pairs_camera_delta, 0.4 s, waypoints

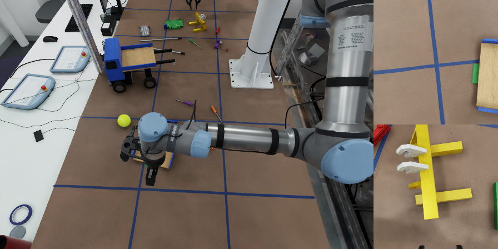R 56 -947 1771, 7 75 66, -98 18 -10, 42. L -119 171 816, -10 54 84, 14 -82 55, 87. Camera 998, 0 -57 -82

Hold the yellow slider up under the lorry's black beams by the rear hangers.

R: position x=+10 y=+14 z=+2 rotation rx=-1.5 ry=-4.9 rz=-5.0 grip=+1
